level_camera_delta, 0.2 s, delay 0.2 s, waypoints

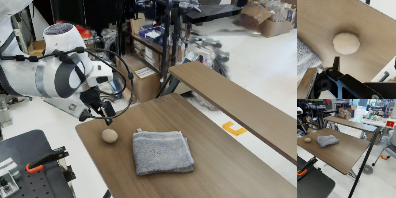R -161 545 702, 14 96 24, -83 -1 55, 88. Camera 625, 0 55 83, 100 0 0

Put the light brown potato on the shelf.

R505502504500501499500
